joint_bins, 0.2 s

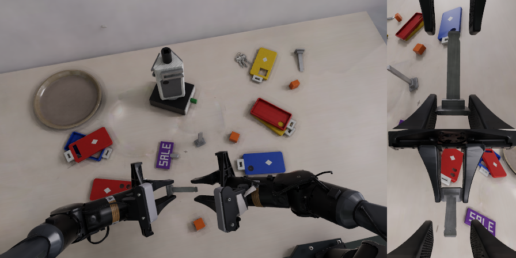R joints 27 86 -30 -70 -29 14, 224 -23 137, 30 77 -57, 90 -3 43, 34. L joints -21 104 -30 72 -51 5, 245 45 97, 20 -84 -51, -90 5 -44, 29. Camera 116 11 764, 37 -8 -92, -21 -98 0

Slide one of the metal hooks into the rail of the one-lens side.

128 128 128 128 128 128 86 128 128 128 128 128 128 0
